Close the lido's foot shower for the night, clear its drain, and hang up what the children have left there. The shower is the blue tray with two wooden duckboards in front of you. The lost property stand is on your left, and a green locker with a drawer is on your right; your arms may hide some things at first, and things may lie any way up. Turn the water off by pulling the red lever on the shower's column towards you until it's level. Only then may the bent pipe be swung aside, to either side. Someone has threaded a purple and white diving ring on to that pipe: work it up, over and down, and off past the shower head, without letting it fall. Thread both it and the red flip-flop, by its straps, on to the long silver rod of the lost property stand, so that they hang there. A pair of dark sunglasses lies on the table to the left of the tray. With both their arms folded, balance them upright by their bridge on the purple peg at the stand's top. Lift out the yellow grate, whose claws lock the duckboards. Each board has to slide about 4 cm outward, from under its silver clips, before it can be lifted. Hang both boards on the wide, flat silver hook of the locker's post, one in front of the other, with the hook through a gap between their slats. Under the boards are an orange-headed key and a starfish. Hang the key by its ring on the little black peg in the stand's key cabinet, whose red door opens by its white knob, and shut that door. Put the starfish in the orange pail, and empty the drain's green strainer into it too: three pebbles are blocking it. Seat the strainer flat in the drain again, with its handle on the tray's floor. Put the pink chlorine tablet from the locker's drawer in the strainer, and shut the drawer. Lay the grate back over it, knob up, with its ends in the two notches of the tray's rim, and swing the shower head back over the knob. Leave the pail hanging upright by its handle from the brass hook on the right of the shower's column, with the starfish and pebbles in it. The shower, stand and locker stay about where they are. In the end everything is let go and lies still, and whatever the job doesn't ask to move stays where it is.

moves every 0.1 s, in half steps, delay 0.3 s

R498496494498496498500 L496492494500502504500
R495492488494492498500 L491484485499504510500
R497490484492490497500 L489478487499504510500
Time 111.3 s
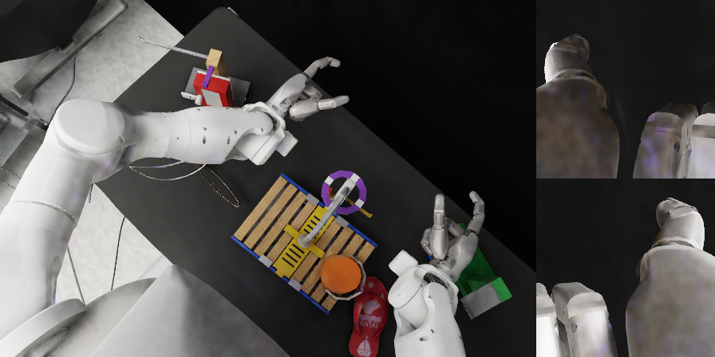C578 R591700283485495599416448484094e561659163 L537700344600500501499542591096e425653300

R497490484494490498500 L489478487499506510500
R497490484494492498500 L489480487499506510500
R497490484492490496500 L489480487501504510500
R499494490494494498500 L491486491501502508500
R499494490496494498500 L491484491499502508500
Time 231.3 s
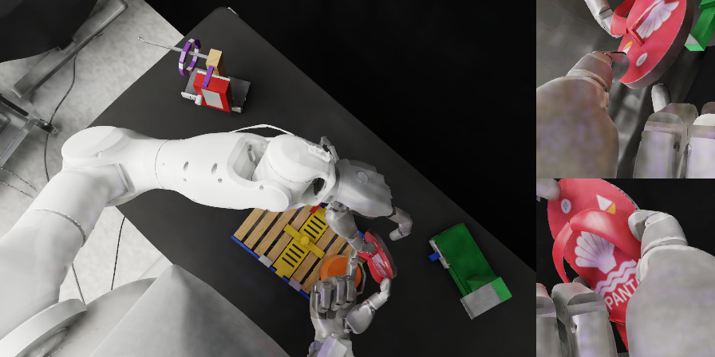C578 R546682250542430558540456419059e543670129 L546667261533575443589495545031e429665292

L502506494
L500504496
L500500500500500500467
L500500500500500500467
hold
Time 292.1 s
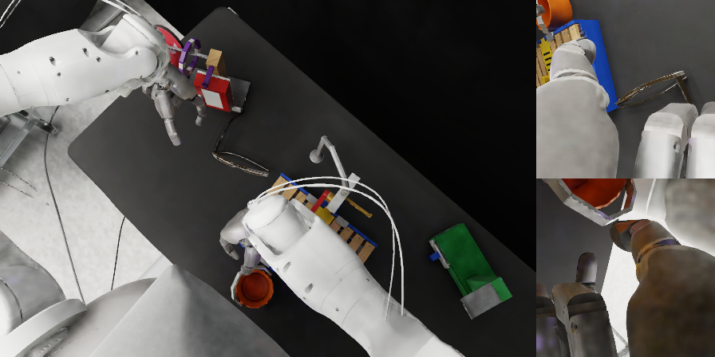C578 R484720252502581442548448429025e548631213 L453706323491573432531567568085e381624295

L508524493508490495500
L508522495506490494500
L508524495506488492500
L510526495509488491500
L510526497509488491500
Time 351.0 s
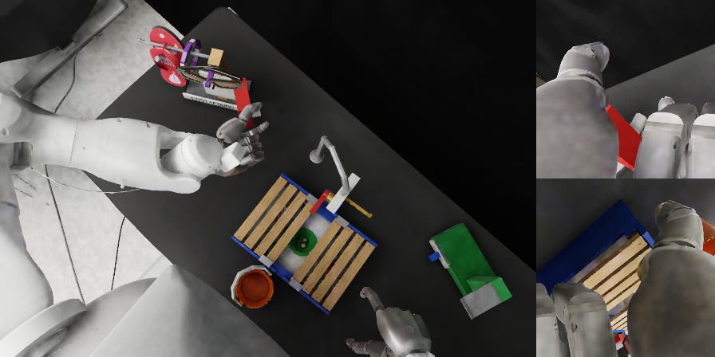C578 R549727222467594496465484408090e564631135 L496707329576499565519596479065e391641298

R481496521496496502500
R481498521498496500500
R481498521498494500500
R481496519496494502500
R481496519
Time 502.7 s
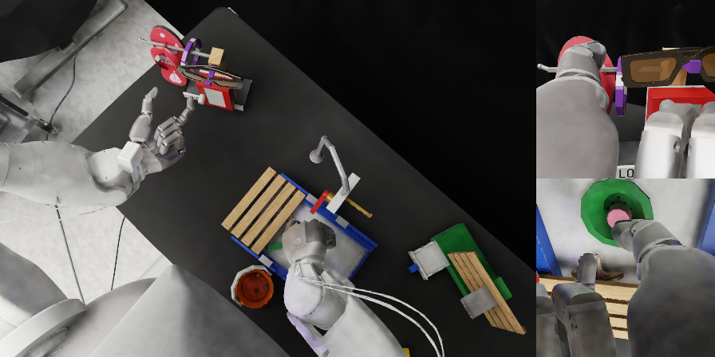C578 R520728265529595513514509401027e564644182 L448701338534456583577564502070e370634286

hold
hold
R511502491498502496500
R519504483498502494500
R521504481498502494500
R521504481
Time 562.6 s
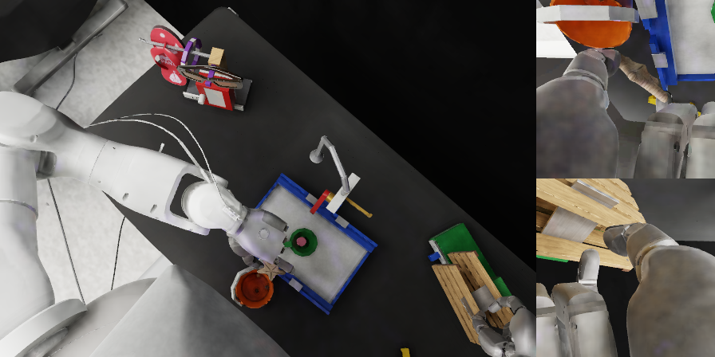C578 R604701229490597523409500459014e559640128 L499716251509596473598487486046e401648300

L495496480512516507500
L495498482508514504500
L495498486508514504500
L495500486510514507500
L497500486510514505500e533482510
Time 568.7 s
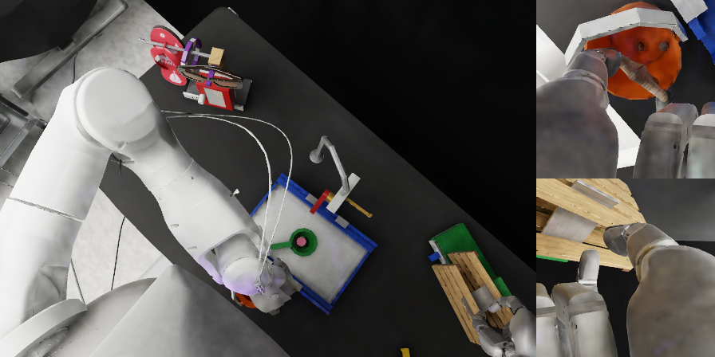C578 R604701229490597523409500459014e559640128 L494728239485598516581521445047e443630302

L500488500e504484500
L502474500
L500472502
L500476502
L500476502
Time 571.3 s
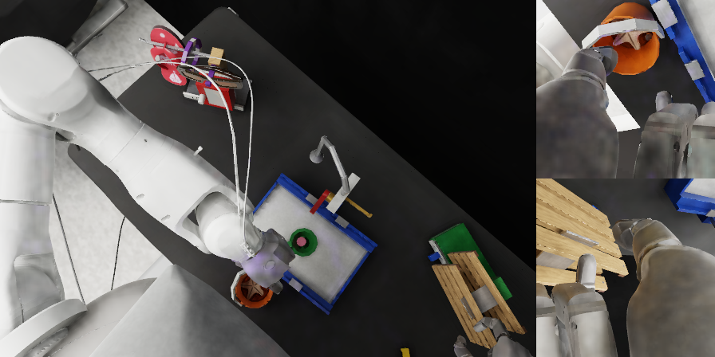C578 R595702217487596526416503446028e554629117 L495709250492600502590508457050e422620306

R491512481500494500505 L499490516494494498500
R489516483500494500505 L501488520494492498500
R489518483500494500500 L501486522492492496500
R489518483 L501486520492492496500
R489520481500496500500 L501488520494490496500
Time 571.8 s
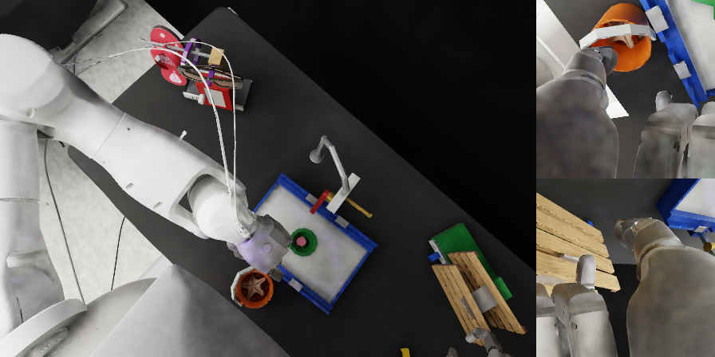C578 R592705212486596525419503442032e552626115 L495706255495600496593503462050e415620306

R489520481500494500500 L501488520494490496500
R491516485 L501490516494494496500
R491516487500496500500 L501490516494494498500
R491520487500494500500 L501488518494492498500
R493522486500494502500 L501486520494492496500
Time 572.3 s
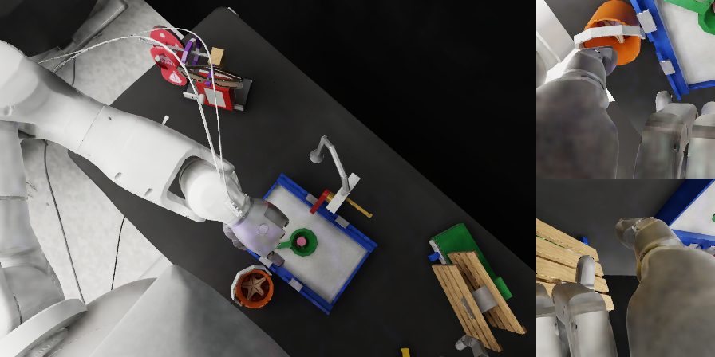C578 R589710207485596525421503439032e552625114 L495703260500599490595497469050e408620305

R491522485502494502500 L501486520494492496500
R491522485502494500500 L501488518494492496500
R491522485500494500500 L501488518494492496500
R491520487 L501488518494492496500
R491520485500494502500 L501488518494492496500
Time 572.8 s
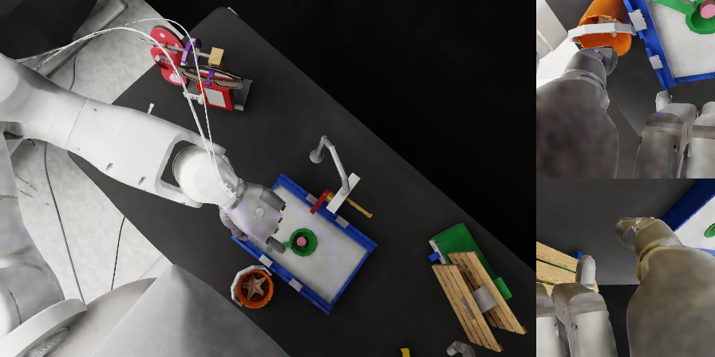C578 R587716203483595525424503435032e551625114 L495700265504599484597493477051e402620304

R493520484500492502500 L501488520494492496500
R493520484 L501486520494492496500
R491520483500494500500 L501486518494492498500
R491520483500492502500 L501488518494492498500
R493520484500494502500 L501488520494494496500
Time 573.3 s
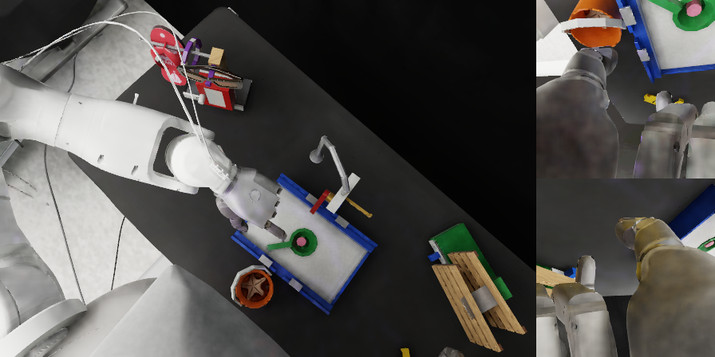C578 R585721199481595524427502431032e552626114 L495696270509597479598488485051e397620303

R493520484 L501488518494494496500
R493520484502494502500 L501488518494492496500
R493518482502492502500 L501488518494492496500
R493518482500494502500 L501488518494492496500
R495520482500494502500 L501486518494492496500
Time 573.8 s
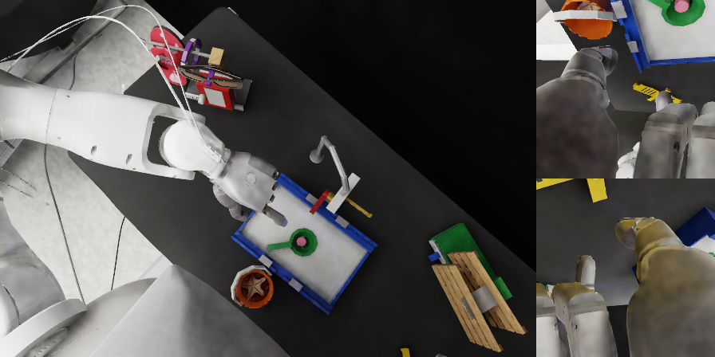C578 R583727194478595523432502427032e552627115 L495693275514596475598484492051e393621301

R493520482 L501486520494492496500
R493518482500494500500 L503488520494492496500
R495518482500492502500 L501488518494492496500
R497510490 L501486520492492496500
L501486522492492496500
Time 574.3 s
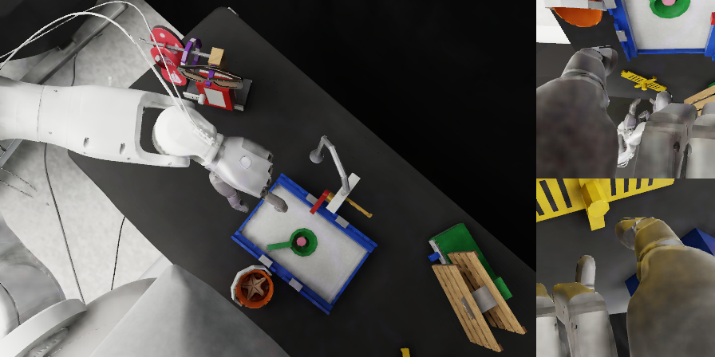C578 R581732189476595522436501424032e552628115 L495690281519594471598480501051e389621300

L501486522492492496500
L503484522492490496500
L503484522492490496500
L501486520494492496500
L501488520494492496500
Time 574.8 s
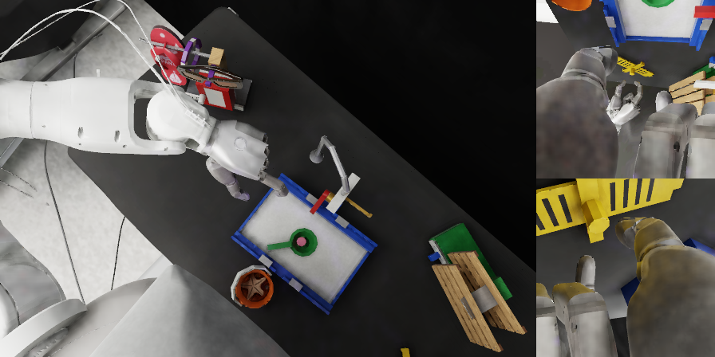C578 R581733187475594521437501422032e552629115 L495686286526590466597477510051e386622298

L501486522494490496500
L501484522492490496500
L500484524492490496500
L500486524494492496500
L501488520494492496500
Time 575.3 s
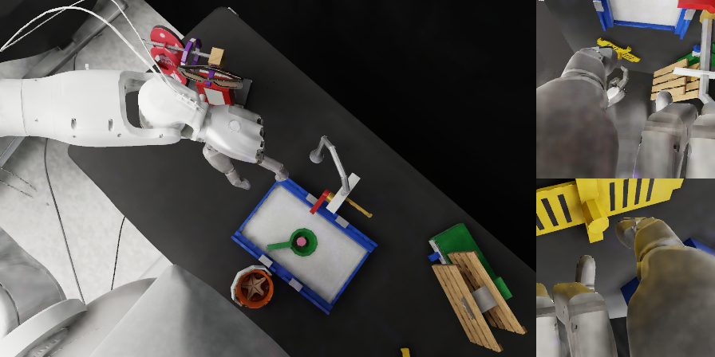C578 R581733188475594521437501422032e552629115 L495682292532587463594474520051e384622297

L503486518492492496500
L503484522492492496500
L501486522494492496500
L501486520494490496500
L501488518494492496500
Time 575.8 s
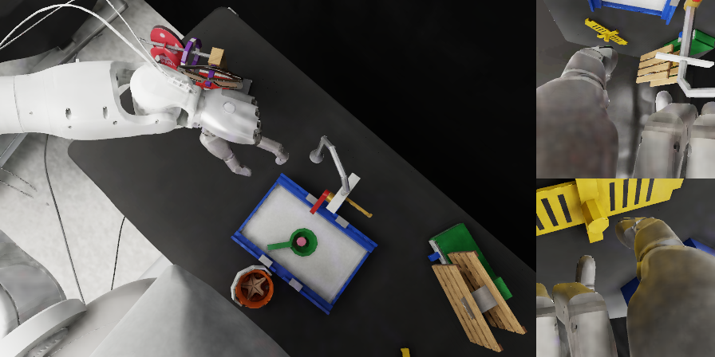C578 R581733188475594521437501422032e552629115 L496678298539583460591472529051e382623296

L501490518494494496500
L501490514496494496500
L501492512496494498500
L501492512496494498500
L499492510496496498500
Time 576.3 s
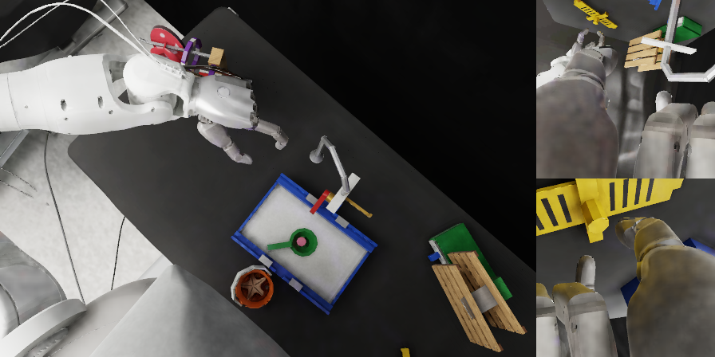C578 R581733188475594521437501422032e552629115 L496675303545579459588470537051e381623295

L501492510496496498500
L501494510498496498500
L501494510498496498500
L501494508
L500496506498498498500
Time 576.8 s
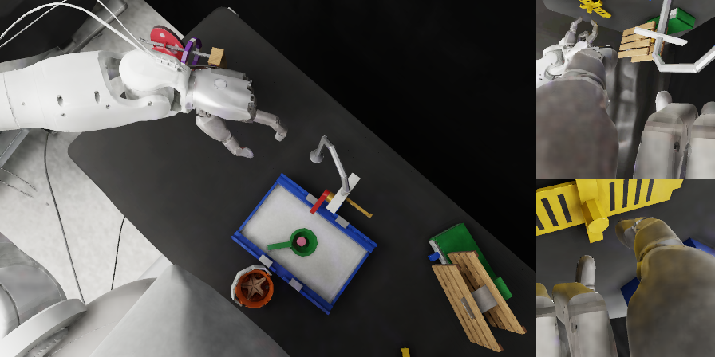C578 R581733188475594521437501422032e552629115 L496674306548577458586470542051e380623295

L500496506496496498500
L502496506
L501496508498498500500
L502496506498498498500
L502496506498496498500
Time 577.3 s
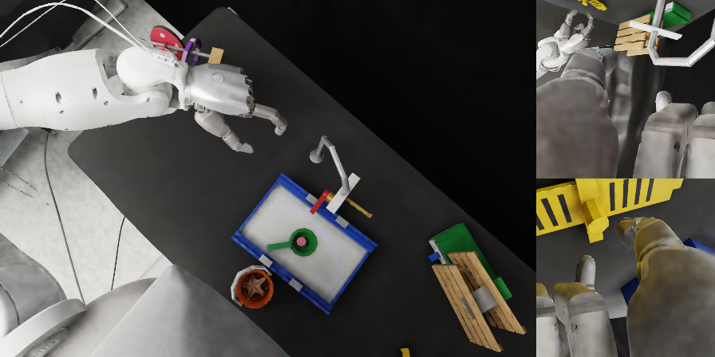C578 R581733188475594521437501422032e552629115 L496672308550575458584469545051e380623295

L500496506
L500496506498498500500
L502494506498498498500
L502494506498498498500
L500498504
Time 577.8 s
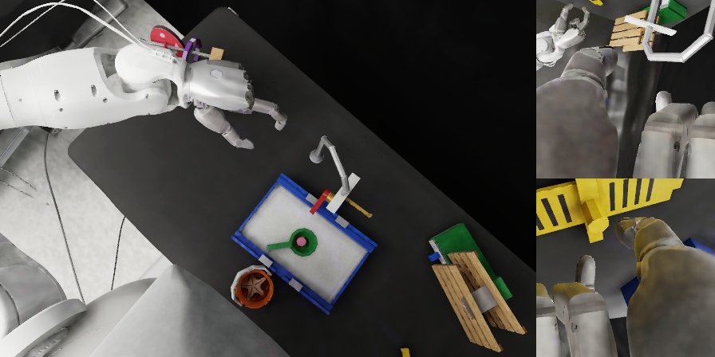C578 R581733188475594521437501422032e552629115 L496671310552574458583469547051e380623295

hold
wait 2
R498508504
R498514506
R498514506
R498514504
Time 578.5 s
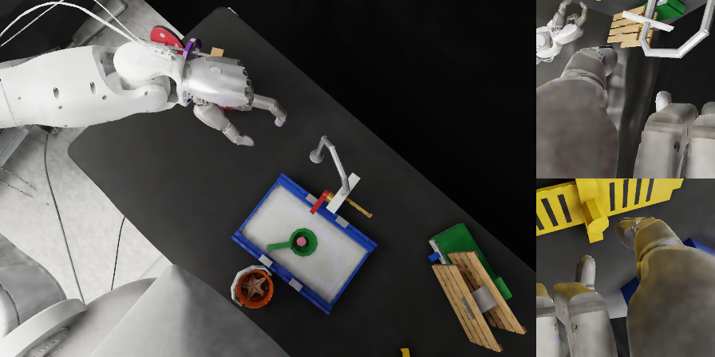C578 R581734188475594521437501422032e553630115 L496671311553573457582469548051e380623295

R500512504
R500512504
R500506504
R498506502
R500508502
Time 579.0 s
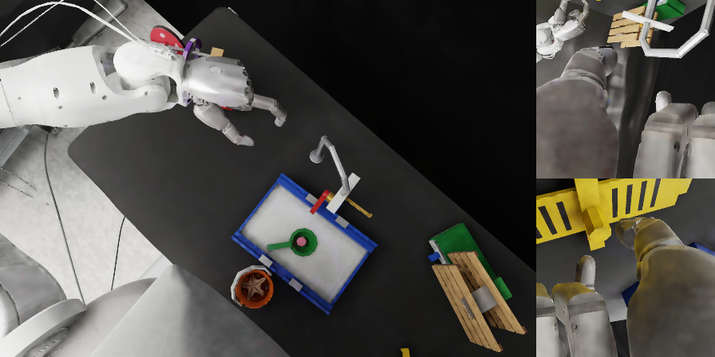C578 R580737189475594521437501422032e553633117 L496671311553573457582469548051e380623295

R500508502
R498508502
R498508502
R500508504
R500508504
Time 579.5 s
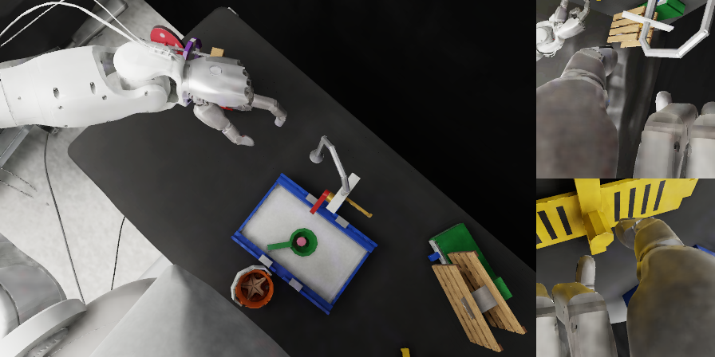C578 R580739190474594521437501422032e553634117 L496671311553573457582469548051e380623295

R500506502
R500506500
R498506500
R498506502
R500508502
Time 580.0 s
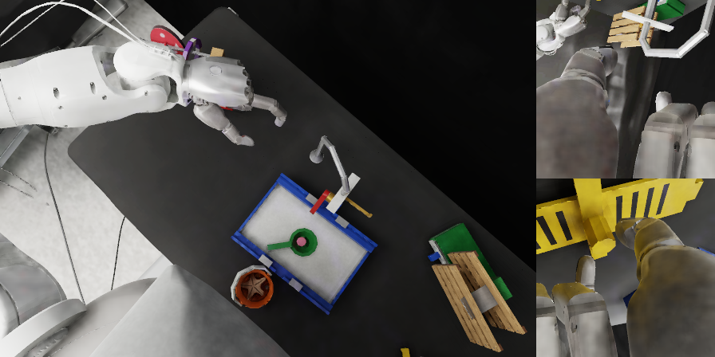C578 R580741190475594521437501422032e554636118 L496671311553573457582469548051e380623295

R498508502
R498504500500500500493
R500502500500500500493
R500500500500500500487
R500500500500500500487
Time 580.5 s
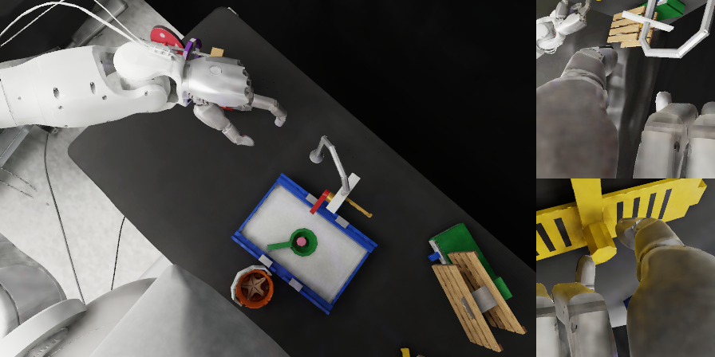C578 R579742191475594521437501422031e554637118 L496671311553573457582469548051e380623295

R502500500500500500488
R500500500500500500491
R500500500500500500492
R500500500500500500495
R500500500500500500495
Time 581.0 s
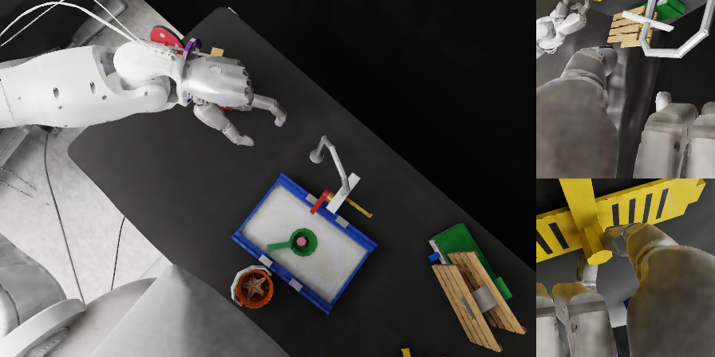C578 R579742191474594521437501422015e554637118 L496671311553573457582469548051e380623295

hold
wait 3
R500488500
R500476500
R502472500
R502472498
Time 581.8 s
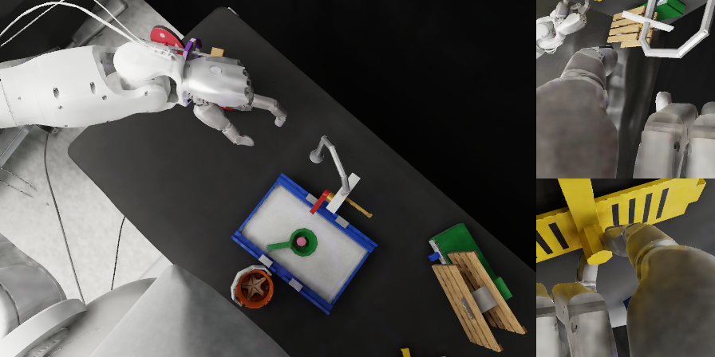C578 R579741191474594521437500422015e554636118 L496671311553573457582469548051e380623295

R502484498
R500484504
R493478510500498500490
R493476510500496500490
R493476510
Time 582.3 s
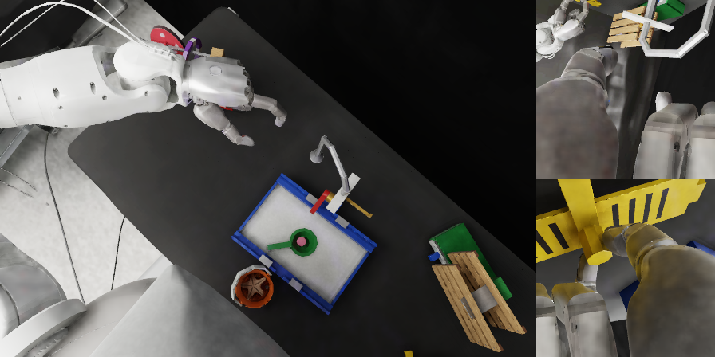C578 R578735191474594521437500422015e553632116 L496671311553573457582469548051e380623295

R491482513500494502490
R487490517500492502490
R483492521502494502490
R485492521500494502490
R485492521500492500490
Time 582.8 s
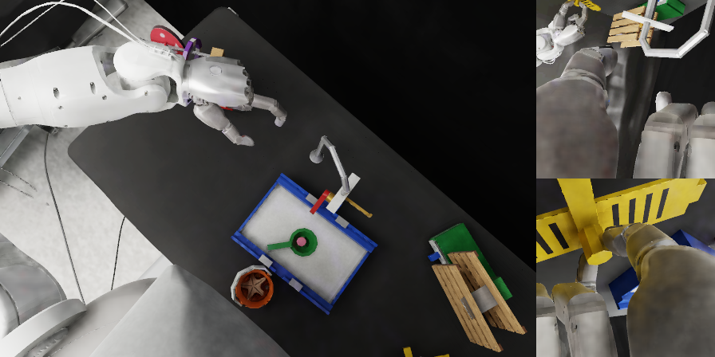C578 R576730194472594520441500419015e553630116 L496671311553573457582469548051e380623295

R485490523500492500490
R485492521500494502490
R493496512
R491496513500496500490
R485494519500494502490
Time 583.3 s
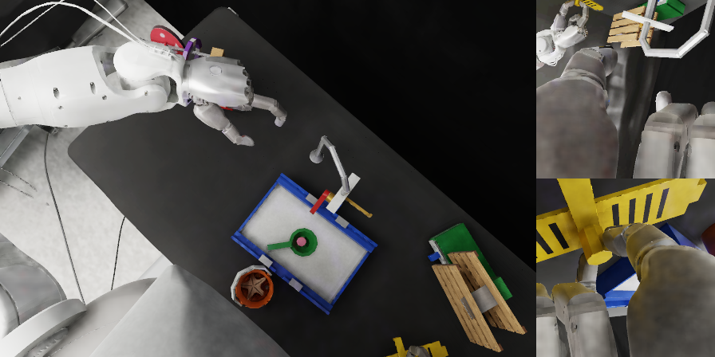C578 R571728200470593518446499416015e553631116 L496671311553573457582469548051e380623295

R485494521500492502490
R485492521500492500490
R483492523502492500490
R483494521502494502490
R483494521500494502490
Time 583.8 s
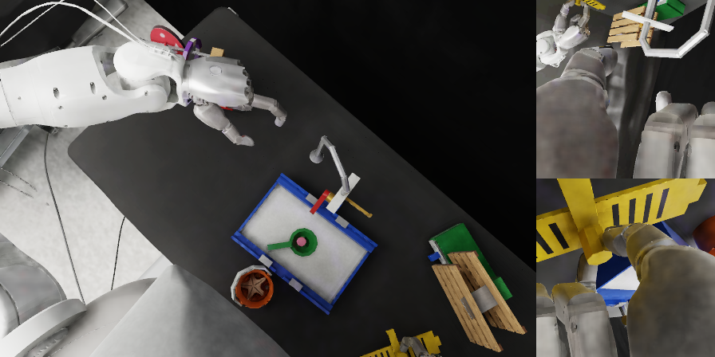C578 R568727205468593517451499413015e554633117 L496671311553573457582469548051e380623295

R487494519500494502490
R487494519500494500490
R485494521500492500490
R485494521500492502490
R483494521500492502490
